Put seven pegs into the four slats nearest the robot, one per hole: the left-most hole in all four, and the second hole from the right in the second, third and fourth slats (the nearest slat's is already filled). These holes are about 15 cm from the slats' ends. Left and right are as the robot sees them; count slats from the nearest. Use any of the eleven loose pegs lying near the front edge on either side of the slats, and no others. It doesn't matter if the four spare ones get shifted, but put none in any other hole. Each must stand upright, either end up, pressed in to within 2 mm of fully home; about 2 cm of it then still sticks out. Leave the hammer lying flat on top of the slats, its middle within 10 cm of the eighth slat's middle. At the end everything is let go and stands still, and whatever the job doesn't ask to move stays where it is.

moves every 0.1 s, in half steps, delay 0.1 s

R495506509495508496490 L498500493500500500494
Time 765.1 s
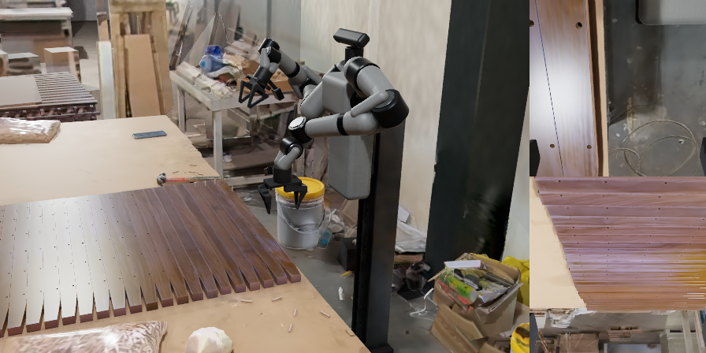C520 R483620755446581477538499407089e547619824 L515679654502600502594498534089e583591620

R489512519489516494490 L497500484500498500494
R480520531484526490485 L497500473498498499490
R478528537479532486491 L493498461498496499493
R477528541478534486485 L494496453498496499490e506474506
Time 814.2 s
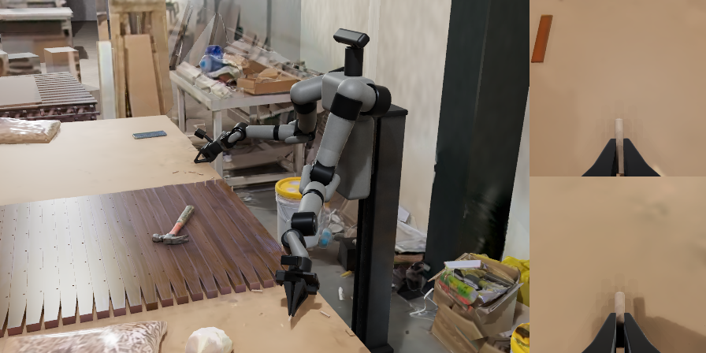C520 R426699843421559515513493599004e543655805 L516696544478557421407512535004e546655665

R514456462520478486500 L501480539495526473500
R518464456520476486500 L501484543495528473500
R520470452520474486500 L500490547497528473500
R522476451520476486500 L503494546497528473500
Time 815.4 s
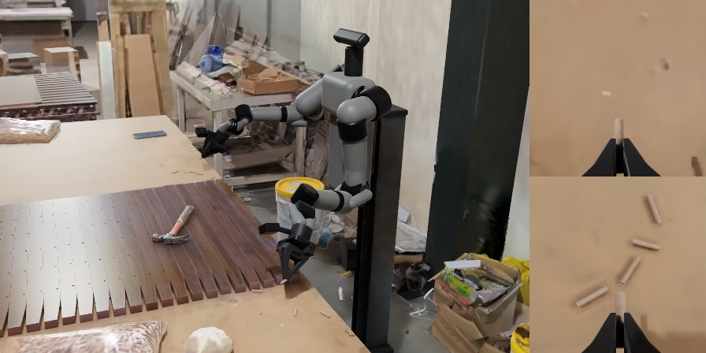C520 R438689815437577509461459583004e550642819 L514688570468564430458557571004e574672676

R520492439520476486500 L498502546493528472500
R522494438518474485500 L498504548494530470500
R522496438518474485500 L496502547496530471500e568496471
R522496440520474486500 L496500545493530472500
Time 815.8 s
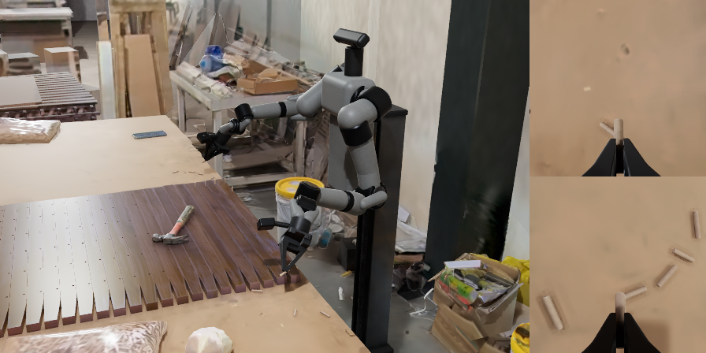C520 R442688804444582510445454569004e547635822 L513688579467567433484566574004e586673673

R518494438520474486500 L494500545493530472500
R522498438518474485500 L495504549496530471500
R521494437518474485500 L492502550496530471500
R517488434519474488500 L493500549493530472500
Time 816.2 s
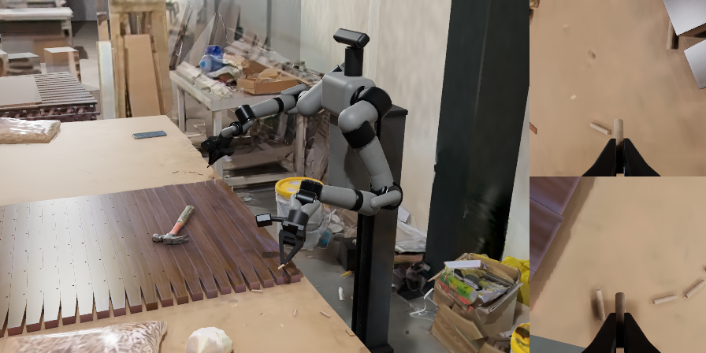C520 R448689793452587513429453553004e540627823 L513688588468571437511569572004e597672668

R517488434519474488500 L492502550493530472500
R514484437521474489500 L492504550496530471500
R507476439520474490500e434444476 L492502550496530471500
R499464432521472495500e446464468 L492500550493530472500
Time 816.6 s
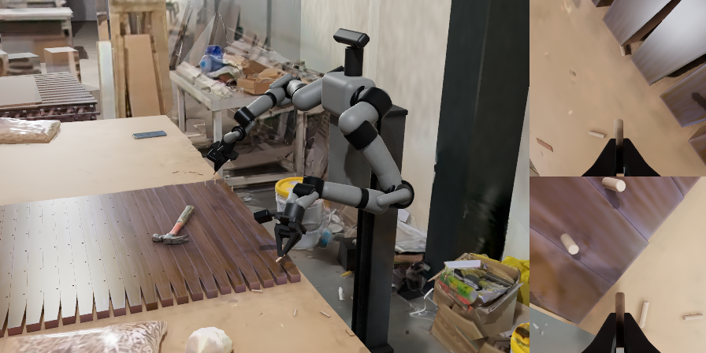C520 R454692783462591518416458535004e528617822 L511687597470574440538567564004e604669663

R502462413518468492500e447472458 L492504552493530472500
R508466401519466488500e442468447 L494506551496530471500e523472455
R508466403521466489500e438462437 L492504550496530471500e517450419
R506466400523464489500e434454429 L492502550493532472500
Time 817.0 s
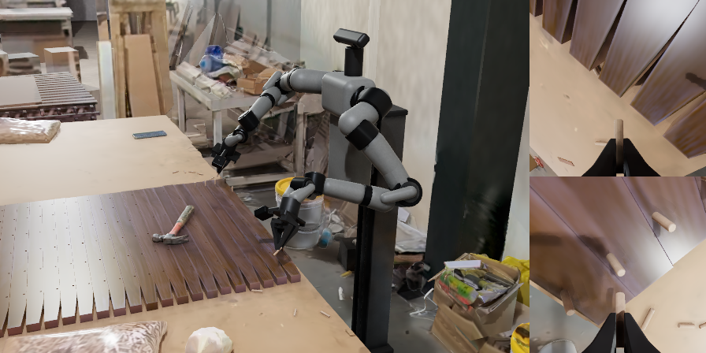C520 R458691774467591524409463517004e520612816 L510688607473578443562559552004e607662653

R502466405520464490500e435450426 L491494543491532471500
R494466417520466492500e443450428 L492484535489534471500e442338356
R485468435517472493500 L493478525485532471500e456402429
R489480449515476493500 L488486532488530474500
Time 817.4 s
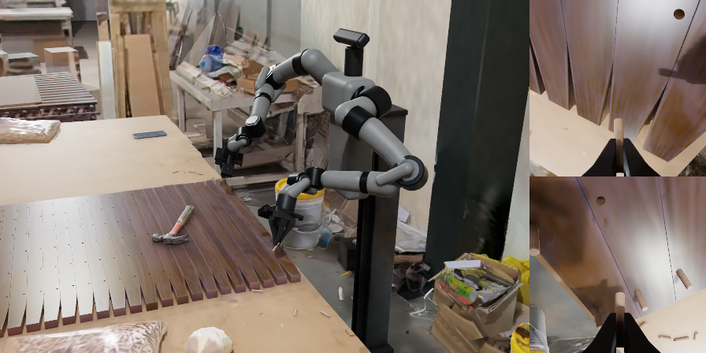C520 R461689761472590533404473492004e509604803 L508689618477581446581547535004e602638627

R499490457515474488500 L491498537492528474500
R500492460516474486500 L495504538493526472500
R498490465516474486500 L495504532493528472500e466460481
R495490466515474488500 L493502525494528475500e463448478
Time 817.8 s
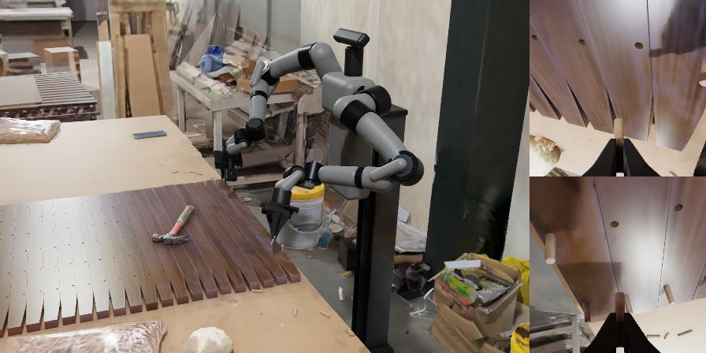C520 R462688755475588541405486472004e504597793 L507690629482583447595529512004e597633624

R498494470516476486500 L491494507492528476500
R501498473516476486500 L490494505492526476500
R501500475510482491500 L500508513493526472500
R501504479506490496500 L503514514494524470500e469462491
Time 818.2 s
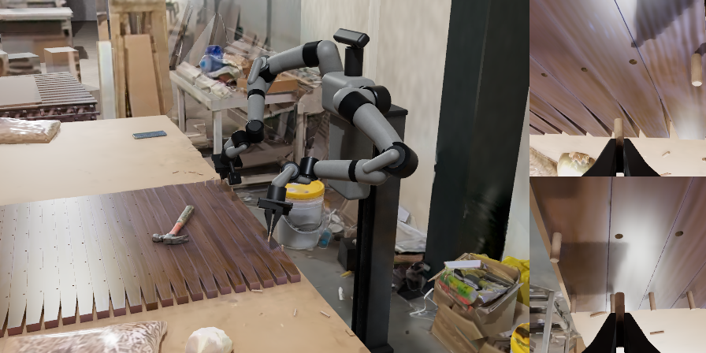C520 R462688752476585546409497459004e501594787 L505688630484582445599514494004e592627622

R503510486503494497500 L500514513498516482500e469464491
R507514488503494499500 L492504499498508495500
R505514491 L492506497
R505512491 L503518503499504496500
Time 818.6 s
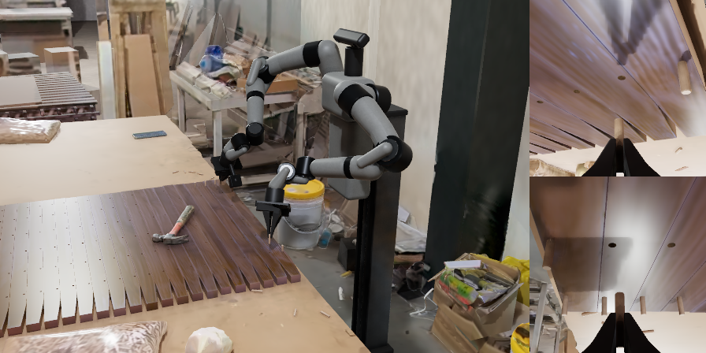C520 R461689750474584548410498455004e500594784 L504691631488582444599504484004e588623621

R502510494 L506520502e482482498
R502510494 L505518504e479476499
R503510492500496500500 L498504495
R503508491 L491498495
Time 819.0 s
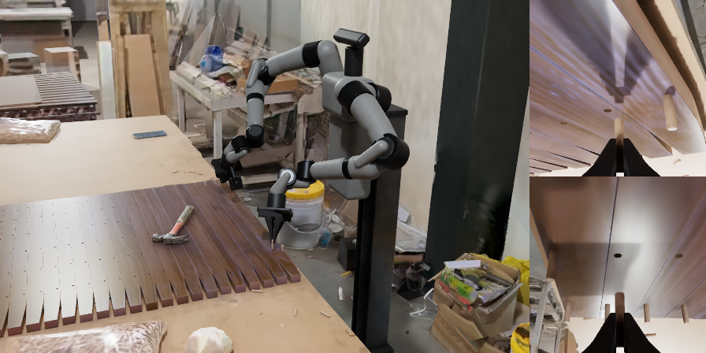C520 R462691751475584549410499455004e500595783 L506695632489583445598501482004e585621621

R502506490 L502508501498500499500
R502508494 L504512501e483486500
R500506494 L504510501e485484499
R501504492 L498498495
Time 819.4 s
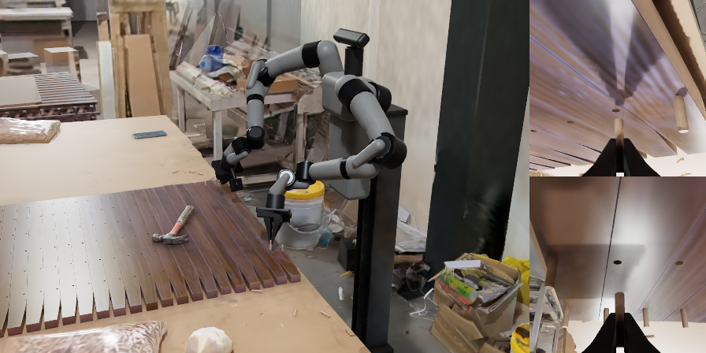C520 R462692750475584549411500455004e500596783 L506697633489582444598501482004e584620621

R501502492 L493492495
R502502490
R502500490
R502500494
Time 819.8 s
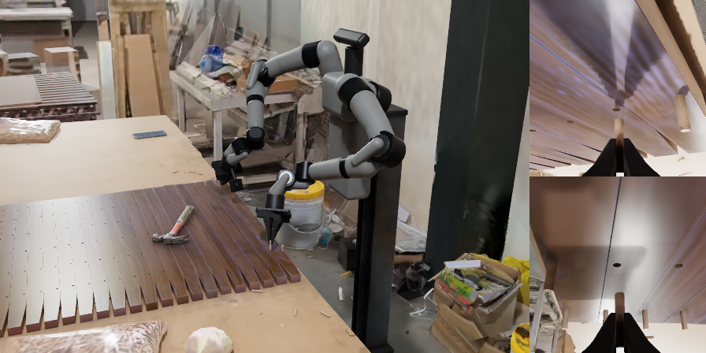C520 R462693750474584549411499454004e500596783 L505696632489582444598501482004e583620621

hold
hold
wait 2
R502506501 L501502498
R501512503 L501504498498502499500
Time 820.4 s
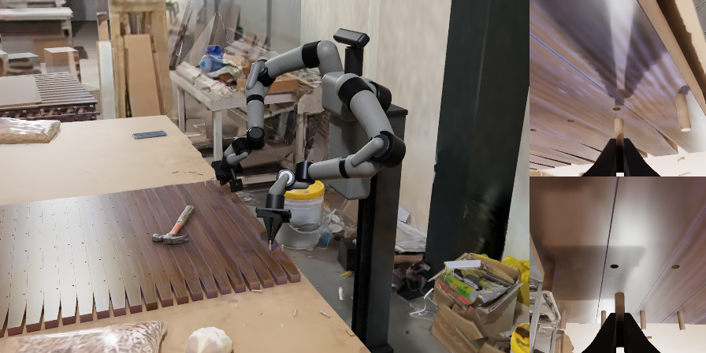C520 R462693750474584548411499454004e500597783 L505696632489582444598501482004e583619621

R501510503 L501504498
R501508503 Le490484498
R499508504502500501500 Le487482500
R499510504 L494498498
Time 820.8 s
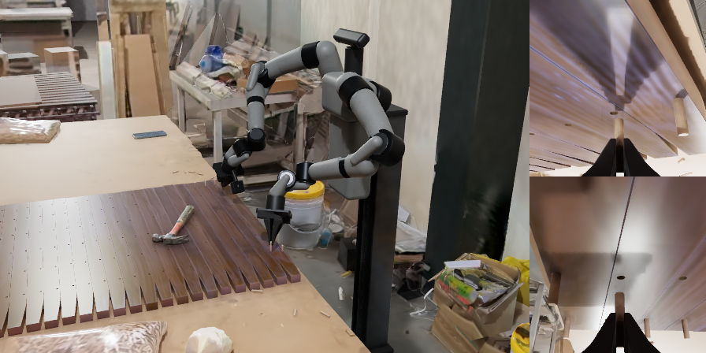C520 R463695750474584548411499454004e499598783 L506697632489582443598500482004e582618621

R499510502 L496500501
R499510502 L500504500
R499506504 L502506501
L500504500e492488499
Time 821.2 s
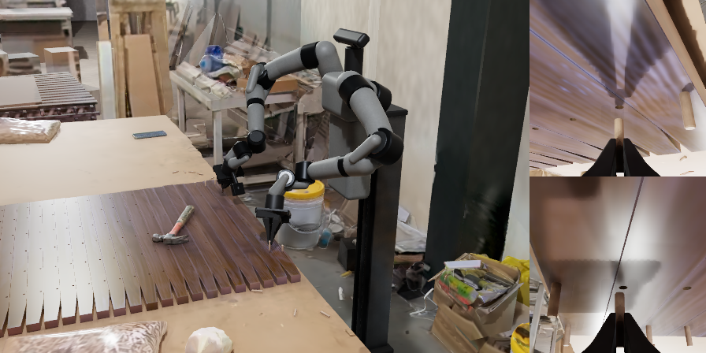C520 R463697750475584548411500454004e499599783 L505696632488581443598501482004e581617621

Le492488499
hold
hold
hold
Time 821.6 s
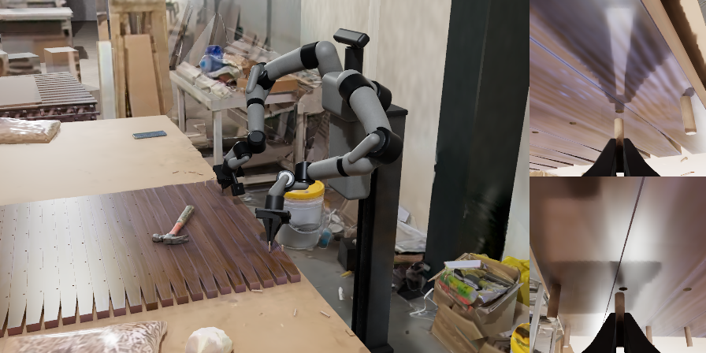C520 R463697750474584548411499454004e499599783 L505697632488581443598501481004e580617621

hold
hold
hold
hold
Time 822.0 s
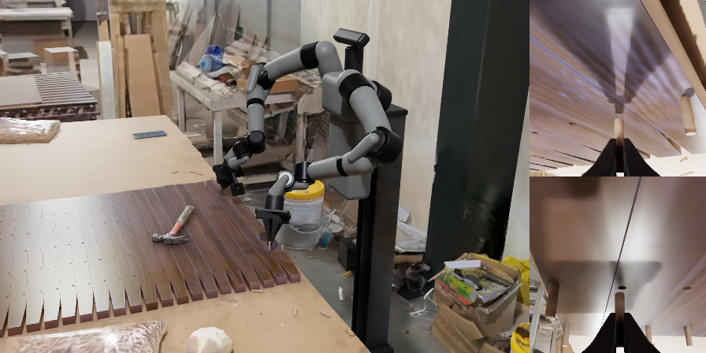C520 R463697750474584548411499454004e499599783 L505697632488582443598501481004e580616621

hold
R500500500502498501500 L502504501498504499500
L503508499499506497500
R499500497 L503508499499506496500
L502506501499506496500
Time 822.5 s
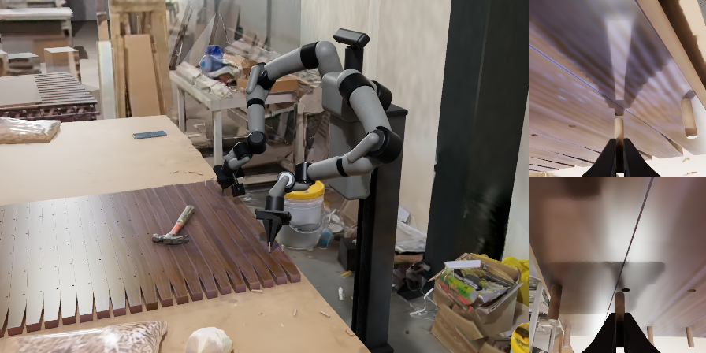C520 R463697751474583549412500453004e499599782 L505697631488581443598500480004e580616621

L502506501
R500500500 L500506500e489490500
L500506500e487488502
R499502502
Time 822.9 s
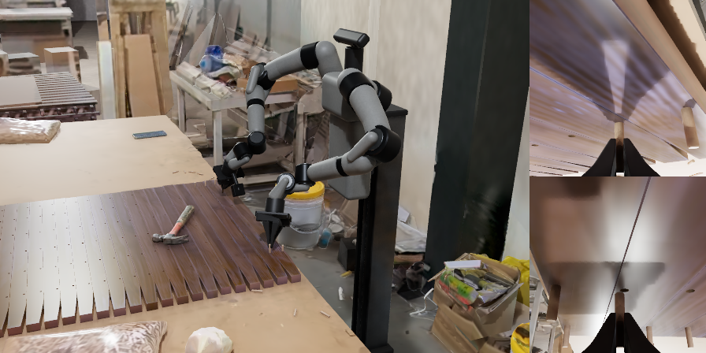C520 R463697751474583549412500453004e499599782 L505699631488581443597499477004e579616621

hold
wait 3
R499500497499500502500 L498500499
R499498497501502504500 L496500499
hold
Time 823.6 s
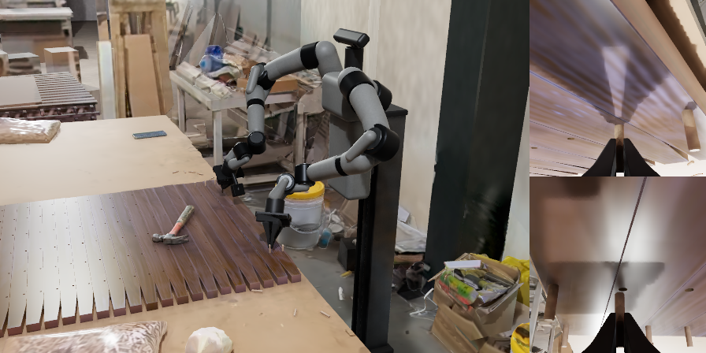C520 R462697751473583549411499454004e499599782 L505699631488582443597498477004e579615621

R502500494 L496500499
hold
hold
hold
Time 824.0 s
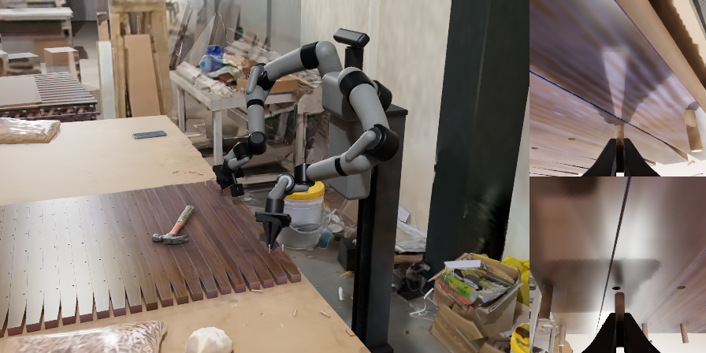C520 R462697750472583549411498454004e499600781 L505699631488581443597498477004e578615621

hold
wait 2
R501502503499500502500
R501502504
R502504505
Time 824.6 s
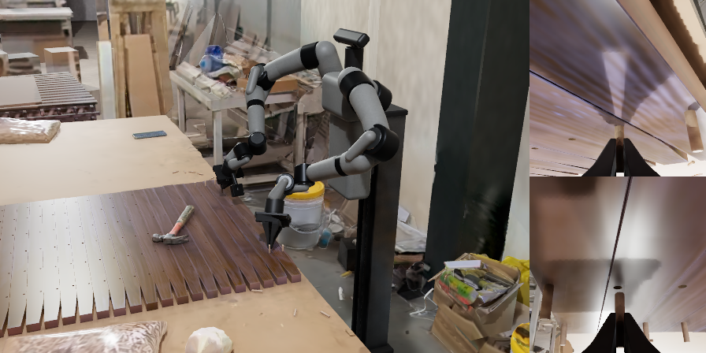C520 R462697750472582549411497454004e499600781 L505699631488582443597498478004e578615621

R501502504502500501500
hold
hold
hold
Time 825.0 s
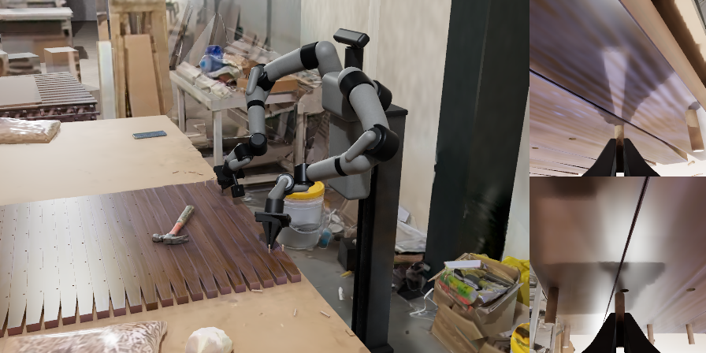C520 R463697751472582550411498454004e499600781 L505699631488582443597498478004e578615621

hold
R499500497
R499502496
R499502497
R501502498
R500504500
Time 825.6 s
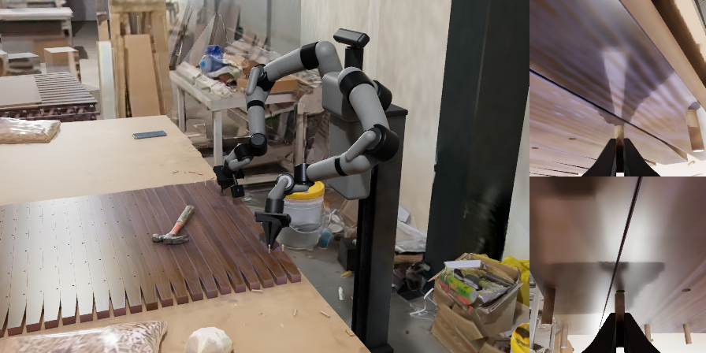C520 R462697751471582550411497454004e499600781 L505699631488582443597498478004e578615621

R500506500499498502500
R500508500
R500506500
R500504500
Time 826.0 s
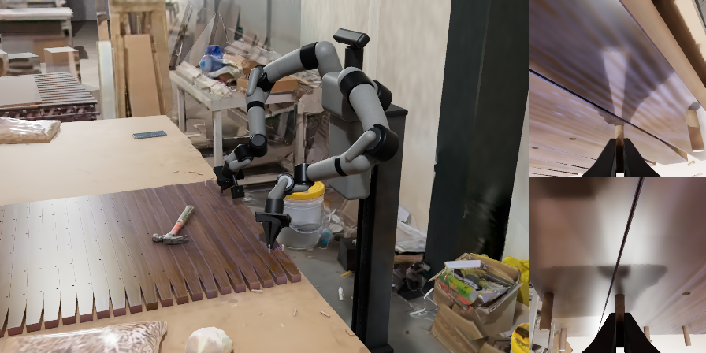C520 R462698751471582550412497453004e499601781 L505699631488582443597498478004e578615621

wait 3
R500506500500500500496 L500504500499502497496
R500510500 L500508500
R500512500 L500510500
R502512501 L503510499
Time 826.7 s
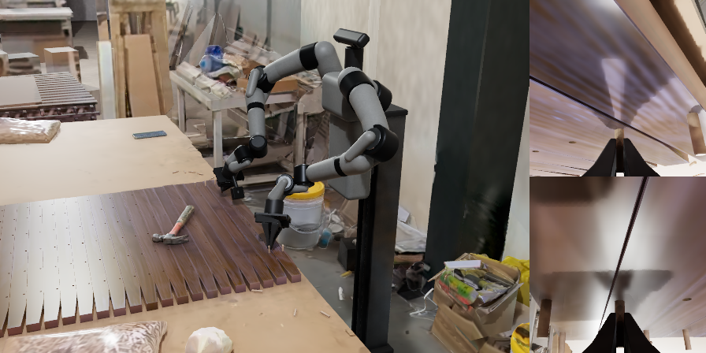C520 R462699751470582550412496453004e499602781 L504700631488581443597498477004e578615621

R502514501 L500508500500502500497
R503512499 L501506498
R503506499 L501504498e491490501
R502508501 L502504501e489490500
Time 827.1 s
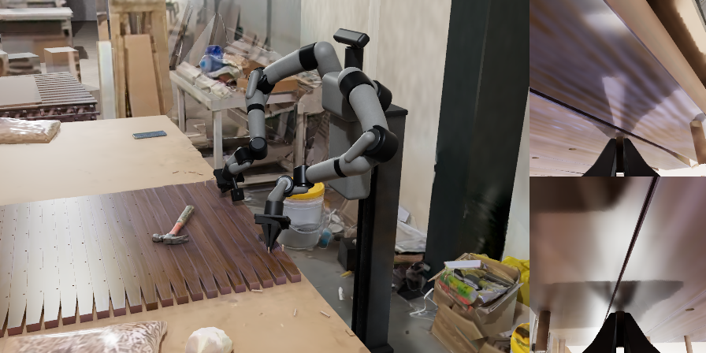C520 R462700751470581550412496454004e499603780 L504701631488581443597497476004e578616621

R502502501501498498514 L500500500500502500514
R502498501501498498507 L500496500500500500506
R501498498500498500514 L504498501501500498513
R502500501500500500508 L506498500499500497509
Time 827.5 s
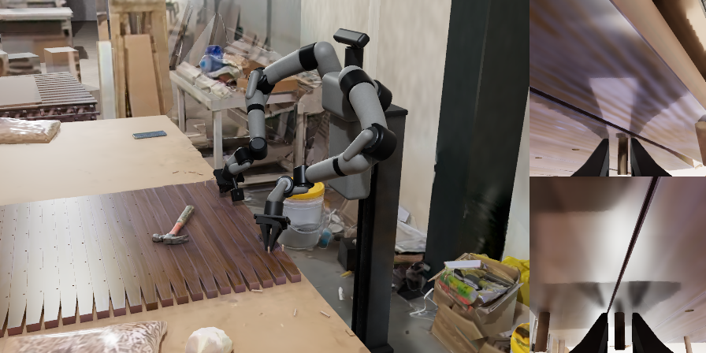C520 R462701751470582550412496453014e499603780 L504701631487581443597498475013e577614622

R502500501501500498505 L504498499499500497506
L504500499
L506500500
L506500500
R500488500 L506492500
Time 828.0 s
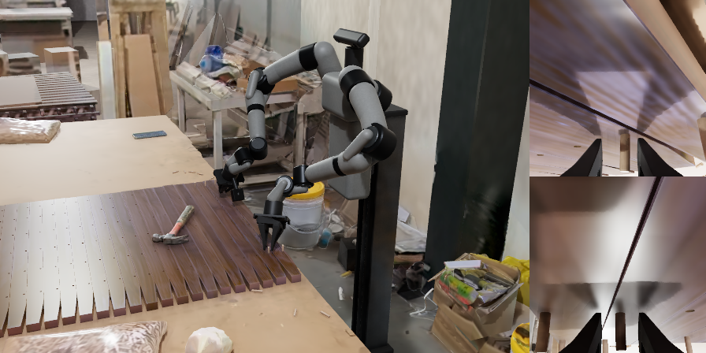C520 R462701751470581550412496453020e499603781 L504700631487581443597498475019e577614621

R500476500 L504484499
R501466504497506503500 L504476495502498501500
R500464513494512506500 L509474486502496501500
R496474528488522515500 L514470473502492501500
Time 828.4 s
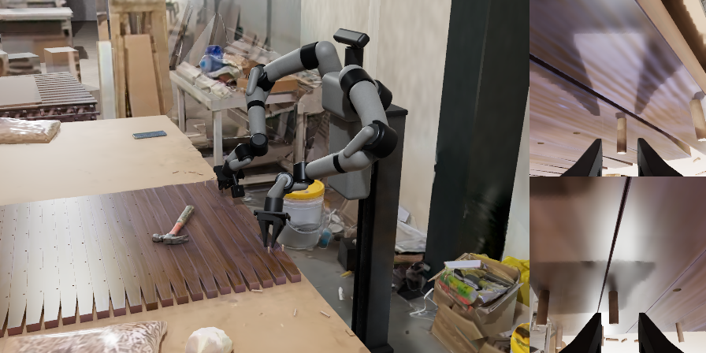C520 R462696750470582548412495454020e499601782 L504697631488582444597498476019e578611621

R489480536482528521500 L516468468504490501500e517454493
R491492543482528519500 L518472449507488505500e526448492
R499502549484528515500 L526478435507488505500
R500502534490520511500 L525490447504490501500
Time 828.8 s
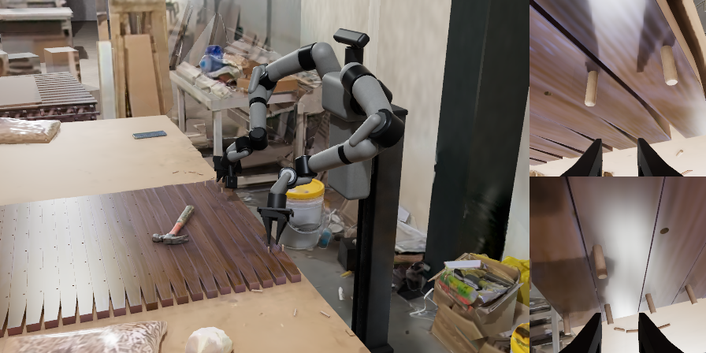C520 R459692755466583543407477471020e502602790 L508692624490584447598500482019e581604620

R502502535490520511500 L525494449504490501500
R498500535484524515500 L526496446509488503500
R499502533490518511500 L525494449506490502500
R505508540490518509500 L530500451504490499500
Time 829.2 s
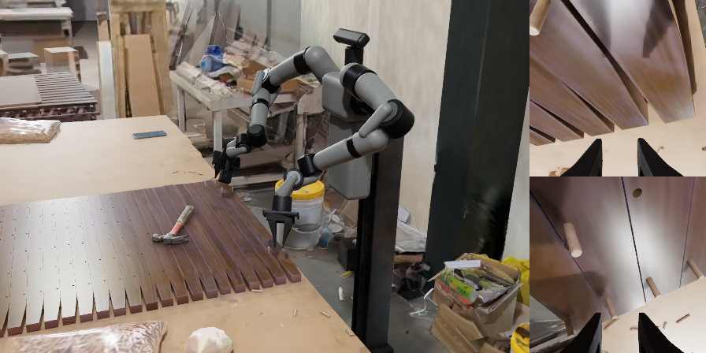C520 R458690760463584540407465487020e506607797 L512690614492586450599502489019e587597619

R500504536484524514500 L532504446508488501500
R500502536491520512500 L525498447504488501500
R507508541494520511505 L530498445504488501500
R499502533486524514505 L530502445508488501500
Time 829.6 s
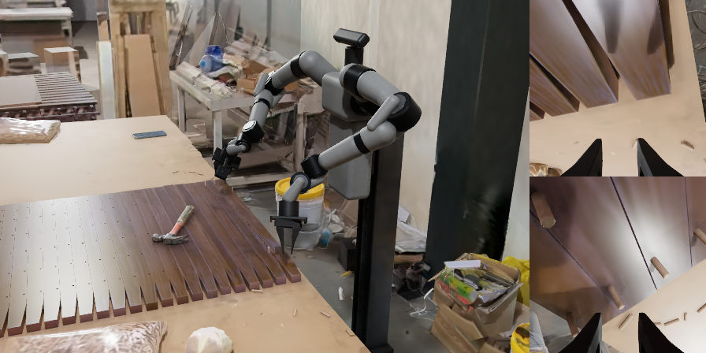C520 R457691765461585536410457503021e510611804 L517690604495588453600503496019e591593619

R490496533491518514500 L526500452504490501500
R512512538493518508500 L530500445504488501500
R510512538485522512500 L532504448510488502500
R502506535492516510500 L525498449504490501500
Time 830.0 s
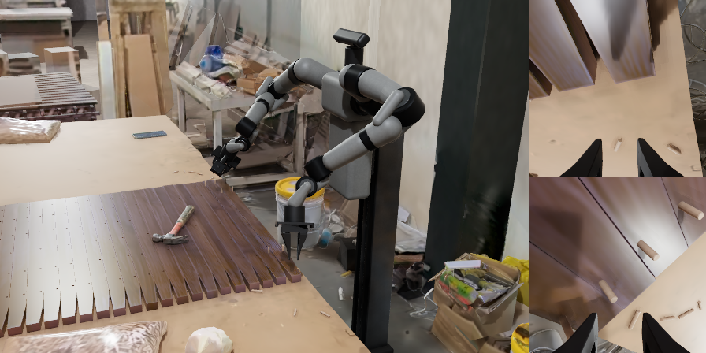C520 R454690770456583533417448520024e514617809 L521690596497591458600505503019e593590620

R512516536494516506500 L530498445504490501505
R509514533486522510500 L530504447510488502505
R506508530490516509500 L526500452504488501500
R515520529492516505500 L530498447504488501500
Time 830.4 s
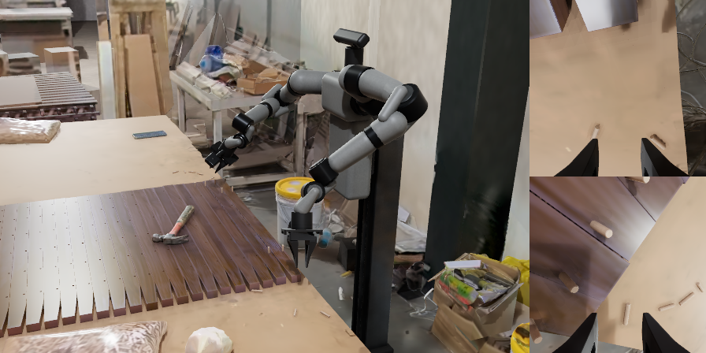C520 R452688777451581532428442537024e523628814 L527689582500592461599505513024e595587620

R508516531485522512500 L530504447509488503500
R503508522490516511500 L524502451504490501500
R513518517487516508500 L526502458504490499500
R504512525480522514500 L523506459510488502500
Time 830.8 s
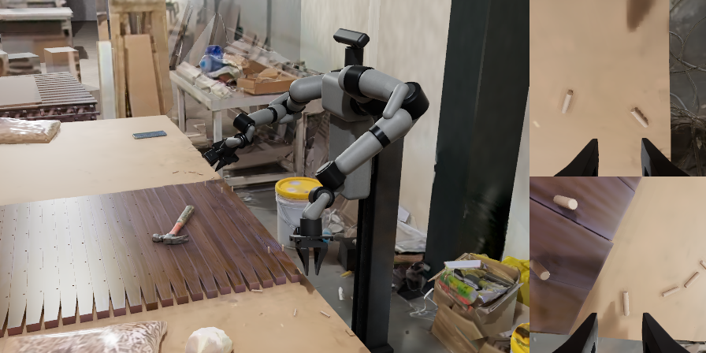C520 R452689782449580532437440549024e531636815 L531689575501594465598506519024e595586620

R496506535480528520500 L527506448509484503500
R502514530479526518500e565572473 L525506454509484503500
R500514530479526518500 L519510466511486504500
R497510531477528517500 L513510469511486504500
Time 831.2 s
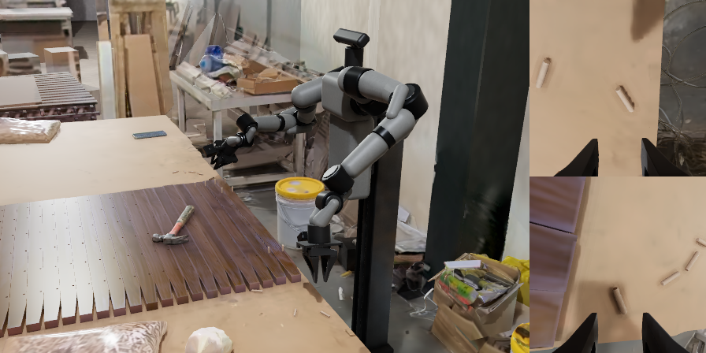C520 R451690789443576532456440567024e542648812 L536689565503596472596506529024e595588619

R495508530476528519500 L513512475509484503500
R493506538480528520500 L511512481510484502500
R493510538481528518500 L509514486512486502500
R493508538481530518500e533552433 L507512486512486502500
